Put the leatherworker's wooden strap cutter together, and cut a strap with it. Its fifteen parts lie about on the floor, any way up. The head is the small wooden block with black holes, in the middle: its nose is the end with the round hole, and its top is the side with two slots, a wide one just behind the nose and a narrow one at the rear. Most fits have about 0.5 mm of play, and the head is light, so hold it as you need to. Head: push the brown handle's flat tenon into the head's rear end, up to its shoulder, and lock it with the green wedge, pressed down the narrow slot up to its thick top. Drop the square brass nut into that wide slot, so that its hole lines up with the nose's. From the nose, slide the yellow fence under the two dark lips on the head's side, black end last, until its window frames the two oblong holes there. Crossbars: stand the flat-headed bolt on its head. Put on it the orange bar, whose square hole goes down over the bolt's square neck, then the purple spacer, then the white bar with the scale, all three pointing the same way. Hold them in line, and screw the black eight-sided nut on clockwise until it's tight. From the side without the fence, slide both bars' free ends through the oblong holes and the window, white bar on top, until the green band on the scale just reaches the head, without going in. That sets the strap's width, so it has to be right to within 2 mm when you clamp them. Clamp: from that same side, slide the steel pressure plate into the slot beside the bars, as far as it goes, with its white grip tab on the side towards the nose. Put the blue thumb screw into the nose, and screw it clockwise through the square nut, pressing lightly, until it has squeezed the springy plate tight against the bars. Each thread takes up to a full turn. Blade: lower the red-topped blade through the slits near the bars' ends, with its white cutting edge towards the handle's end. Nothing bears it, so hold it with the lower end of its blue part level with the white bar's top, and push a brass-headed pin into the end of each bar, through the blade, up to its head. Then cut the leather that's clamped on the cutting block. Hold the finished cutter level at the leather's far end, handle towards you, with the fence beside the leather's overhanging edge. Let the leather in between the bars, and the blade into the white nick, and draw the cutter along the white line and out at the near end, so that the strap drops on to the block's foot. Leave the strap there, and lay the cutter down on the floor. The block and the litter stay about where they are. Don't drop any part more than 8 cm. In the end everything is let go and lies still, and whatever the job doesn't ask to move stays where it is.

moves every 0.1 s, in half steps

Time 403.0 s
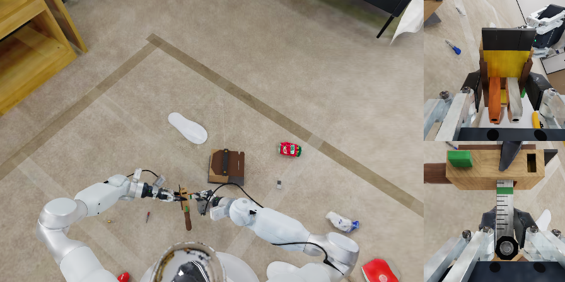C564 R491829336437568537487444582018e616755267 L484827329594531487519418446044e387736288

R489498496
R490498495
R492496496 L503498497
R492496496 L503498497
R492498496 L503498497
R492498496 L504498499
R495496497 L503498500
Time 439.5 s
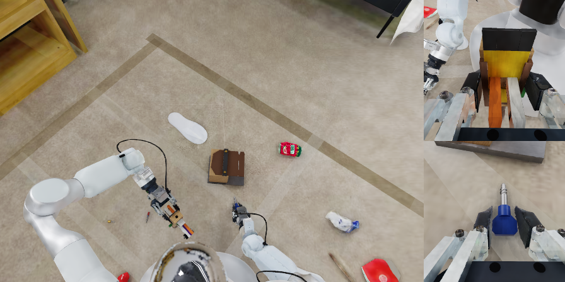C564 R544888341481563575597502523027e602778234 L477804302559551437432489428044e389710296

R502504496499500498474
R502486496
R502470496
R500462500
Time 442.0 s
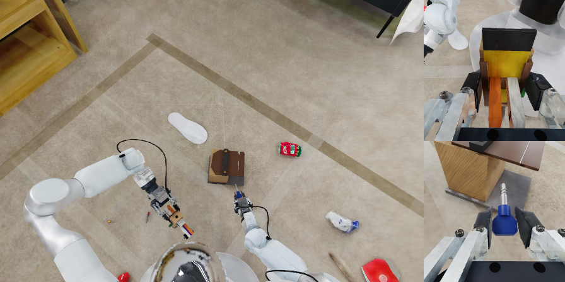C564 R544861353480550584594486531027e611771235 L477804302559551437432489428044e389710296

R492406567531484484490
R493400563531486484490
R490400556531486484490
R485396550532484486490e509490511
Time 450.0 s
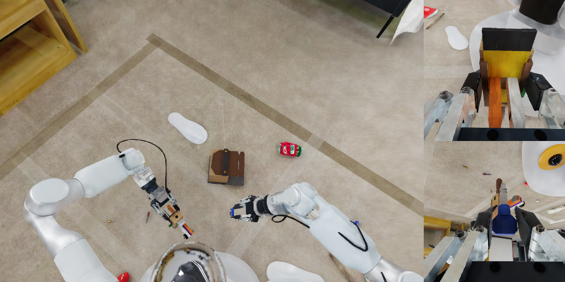C564 R527776306434575499500499400027e638713241 L477804302559551437432489428044e389710297

hold
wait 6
L530500501
L561500504
L551498498
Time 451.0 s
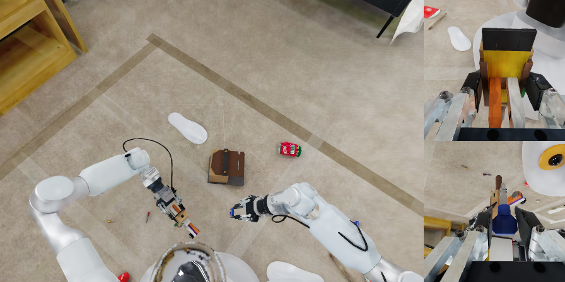C564 R527776306434575500500499400027e638713241 L483804302559551437432489427044e392711299

L550498497
L561502501
L578500499
L547498500
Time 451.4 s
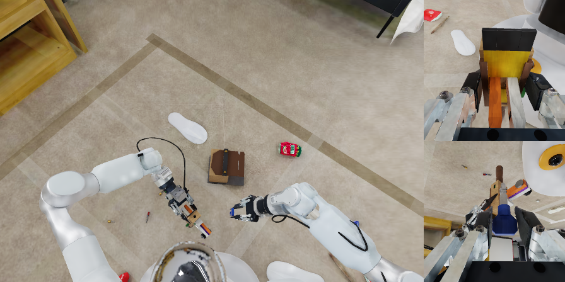C564 R527776306434575500500499400027e638713241 L494804302559551437432489427044e398712303

L545500501
L561502504
L578498502
L547498502
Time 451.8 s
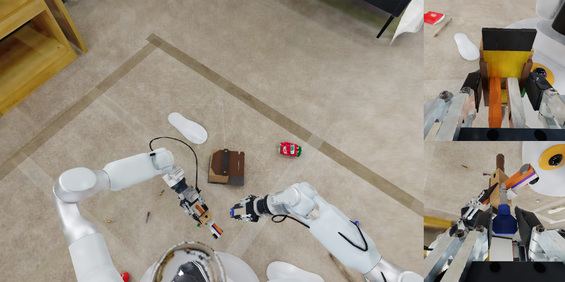C564 R527776306434575500500499400027e638713241 L507804302559551437432489428044e406713308

L545500504
L555502506
L562498502e548498522
L548500504e540496519
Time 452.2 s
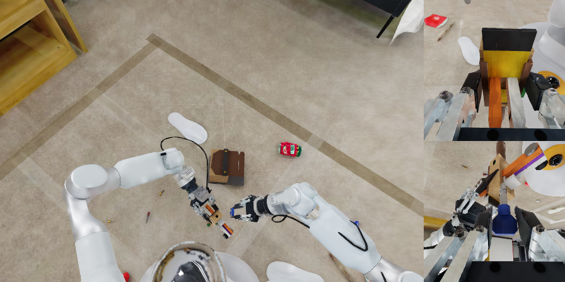C564 R527776306434575500500499400027e638713241 L517804302559550437432489428044e412714311

L524502503
L520502504
L524502506
L527500504
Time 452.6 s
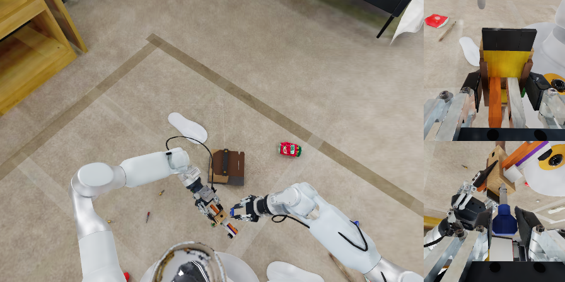C564 R527776306434575500500499400027e638713241 L521804303559551437432489428044e416714313

L523500502
L520500502
L518500503
L518498503
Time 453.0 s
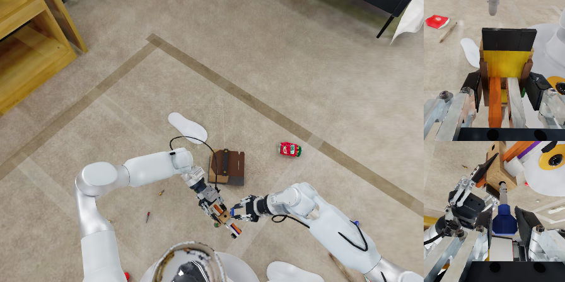C564 R527776306434575500500499400027e638713241 L525804303559551437432489428044e419714314

L518498503
L515500503
L510500502
L504500502
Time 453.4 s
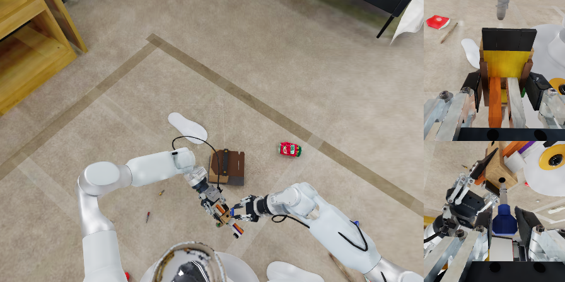C564 R527776306434575500500499400027e638712241 L527804303559551437432489428044e420715314

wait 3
R498504501501500504490
R496506501502498509490
R497512500498498510490
R497512500498498510490
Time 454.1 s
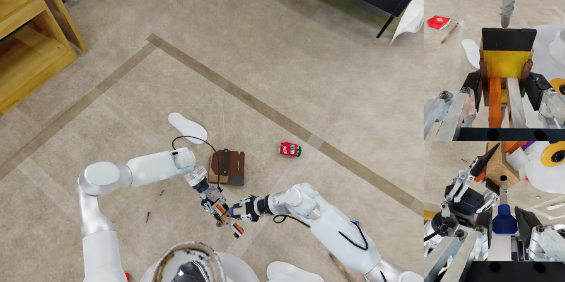C564 R526777307429571499502501400027e638712240 L527804303559551437432489428044e420715314

R497514500500498506490
R497514497
R499508498
R499504498
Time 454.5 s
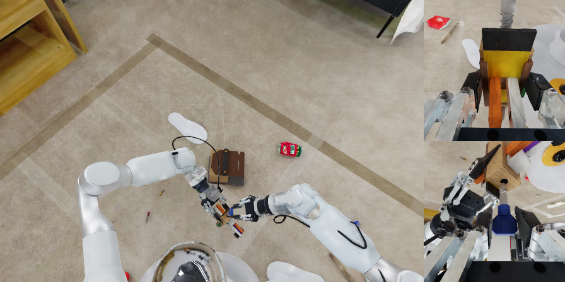C564 R526779307428569499502501400027e638712240 L527804303559551437432489428044e420715314

hold
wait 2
R499504496
R499506496
R499506496
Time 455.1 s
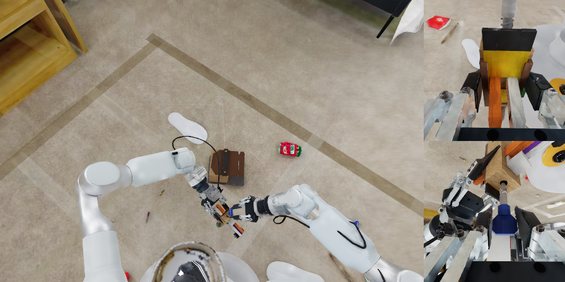C564 R526780306428569499502501400027e638713240 L527804303559551437432489428044e420715314

R499506496
R497506497
R497508497
R499504498
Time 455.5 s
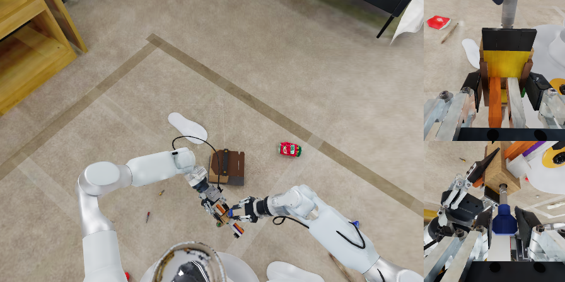C564 R525781306428569499502501400027e638713240 L527804303559551437432489428044e420715314

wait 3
R500502500
R500504500
R502504499
R499504498
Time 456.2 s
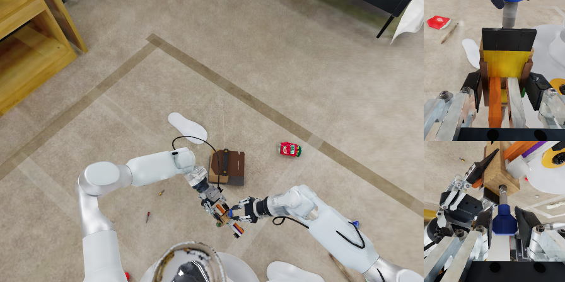C564 R525782306428569499503500400027e638713240 L527804303559551437432489428044e420715314

R500504500
R500504500
R500504500
R500506500
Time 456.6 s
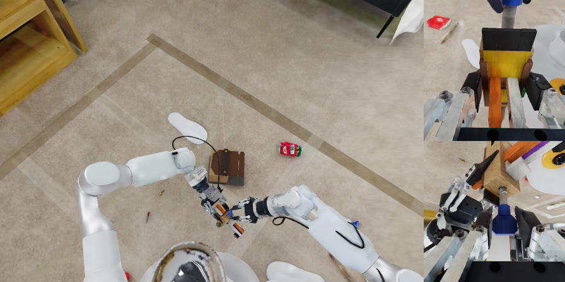C564 R525782306428569499502501400027e638713240 L527804303559551437432489428044e420715314

R500506500
R499506498
R499504498
R499504498
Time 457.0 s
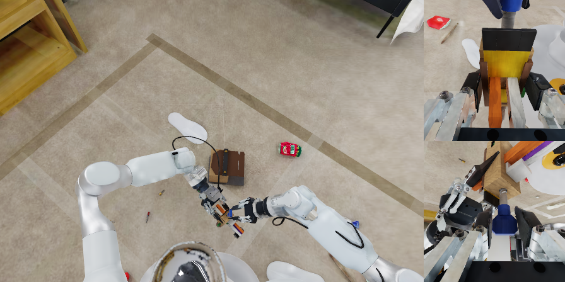C564 R525783306428569499502501400027e638713241 L527804303559551437432489428044e420715314

hold
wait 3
R500504500
R500506500
R500506500498500501514
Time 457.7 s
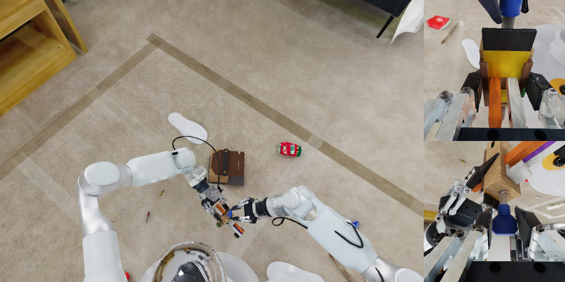C564 R525784306428569499502500400027e638714241 L527804303559551437432489428044e420715314

R500502500498500501512
R500500500500500500510
hold
hold
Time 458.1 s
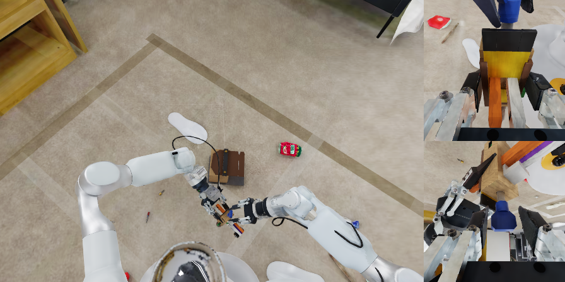C564 R525784306428569498503500400037e638713241 L527804304559551437432489427044e420715314

hold
hold
R517482501
R533462501
R544452505
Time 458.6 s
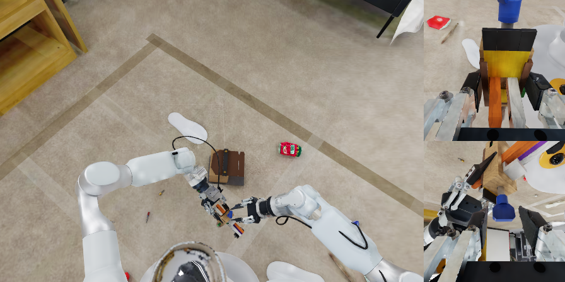C564 R529779306427569498503500400037e639710238 L527804303559551437432489428044e420715314

R545454506
R529474504
R513492502
hold
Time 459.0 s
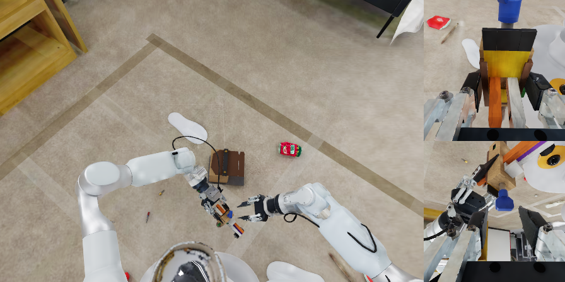C564 R533775306428569499502501400037e639706235 L527804303559551437432489428044e419715314

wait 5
L503504513506492495490
L508506525511482491490
L506510532512476490490
L507510533514472488490
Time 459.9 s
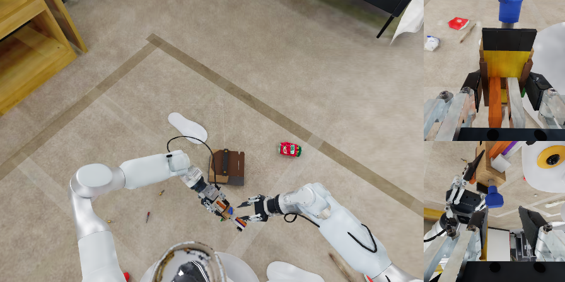C564 R533775306428569499502500400037e639706235 L529805310570551451443500418044e414715312

L507512533517472489490
L506512529517472489490
L511510528517472489490
L508512528518472490490
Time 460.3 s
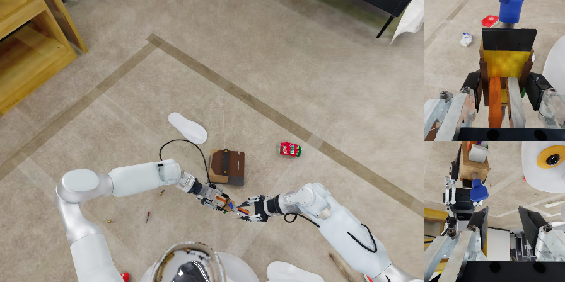C564 R533775306428569499502500400037e639706235 L532808320583550475462516409044e405716307

L508510528519474492490
L508510528520474493490
L511510528520472493490
L511512528520472493490
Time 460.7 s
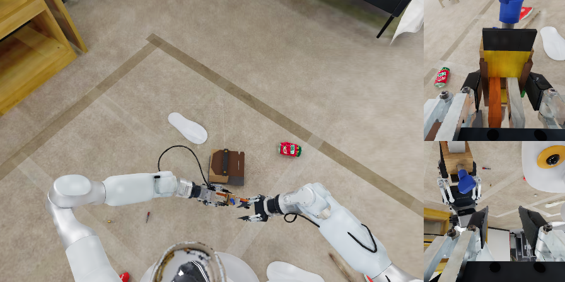C564 R533775306428569499502500400037e639706235 L533809328588548498481531407044e399718304

L509512526520474496490
L508512528520474496490
L511510528521474497490
L511510528523472499490
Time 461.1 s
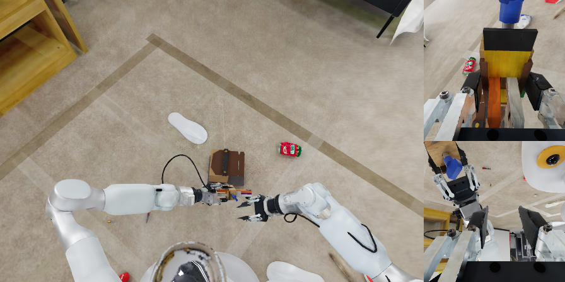C564 R533775306428569499502500400037e639705235 L534812338586544527503548412044e398723302

L515506530523474499490
L515508527521474500490
R506506510506508498492 L516508531521472500490
R514514522512514495492 L515506530520474502490
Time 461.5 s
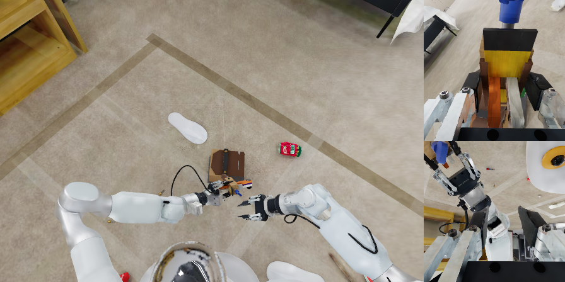C564 R534775309428570504499504400034e639704233 L536814346577539551520562424044e402731302

R520524527516520491494 L517506530520474504490
R524530532519524492500 L516504534522472505490
R525530529519524492500 L516506528520476504490
R526532528518526490500 L511508528515478505490
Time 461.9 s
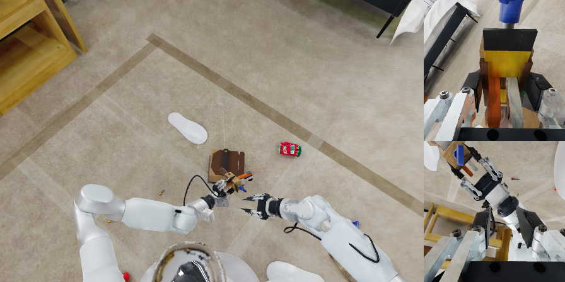C564 R539780317435571527481519404030e638696228 L537816353563534570530572438044e409740303

R523530527519524489500 L507500518508488501490
R523532527519524489500 L507496505
R522530529519524492500 L498496504
R523532527518524493500 L500494503
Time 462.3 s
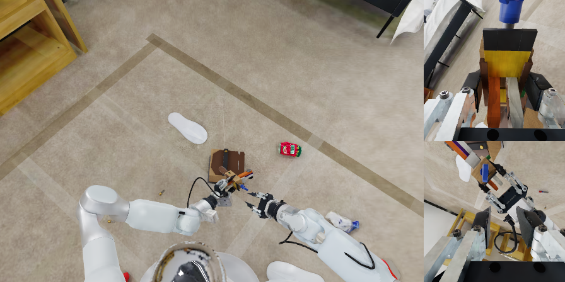C564 R545786326447569549466536413030e637693227 L538816354561533572532573440044e412743303

R512522511509514495500 L500494503
R505520509507512496500 L500496503
R510518521512514495500
R507522515509512495500
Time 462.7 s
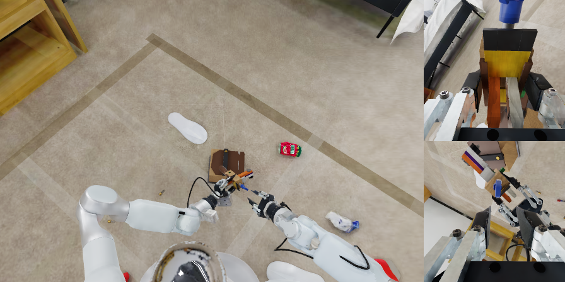C564 R548789329455567559459543420030e638695228 L538815354561532572532573440044e412743303

R501514507506506498500
R494512505
R495512510500502500500
R496512514
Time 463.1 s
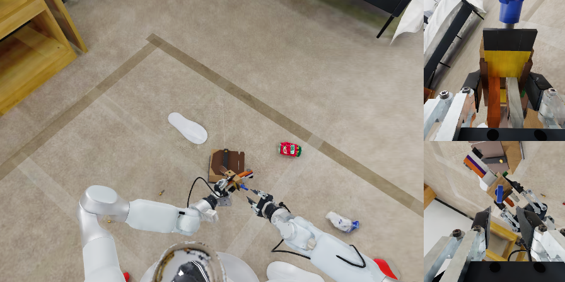C564 R548791331458566562457546422030e638698231 L538815354561532572532574440044e412743303

R495512512502502499500
R495510512
R496512511
R498510510502502499500
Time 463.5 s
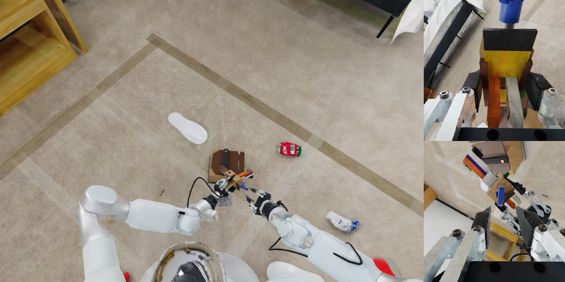C564 R547793333459566563457547423030e639702233 L538815354561532572532574440044e412743303

R500506506
R498504501
hold
hold
R496514508499500508500
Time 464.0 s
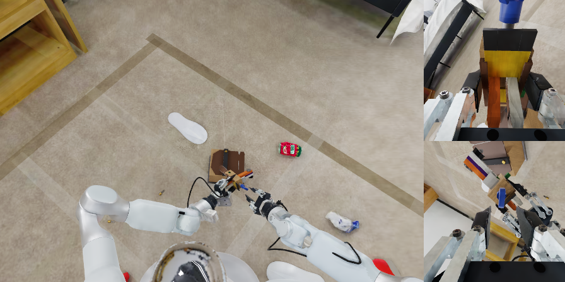C564 R546794334458565563456546423030e639703234 L538815354561532572532574440044e412743303

R492522515496502514500
R499522511495502510500
R495514510
R495514510
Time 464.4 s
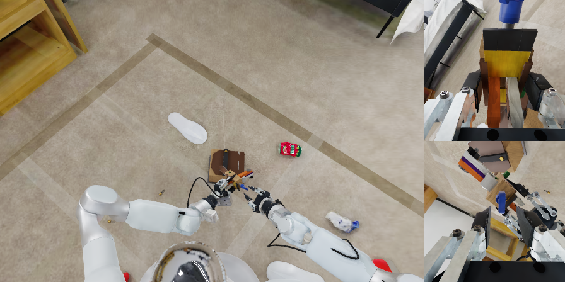C564 R545797336455564562453543423030e639706235 L538815354561532572532574440044e412743303

R492514509
R495510507
R495508507
R495510507
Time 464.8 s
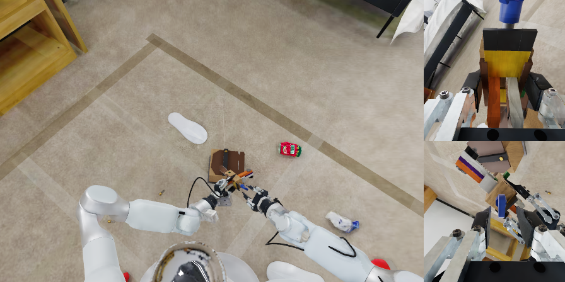C564 R544799338455564562453542422030e639710237 L538815354561532572532574440044e412743303

R494512508
R495510510
R497506505500502500470
R500502503500500500470
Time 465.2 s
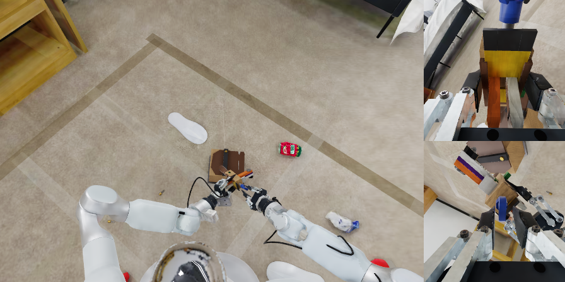C564 R543800339455564563453542423021e638712239 L538815354561532572532574440044e412743303

R500502500500500500480
R497502497498500501493
R499500498500500500493
R499500498500500500493
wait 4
R496500498499502496493
R496500498496506493493
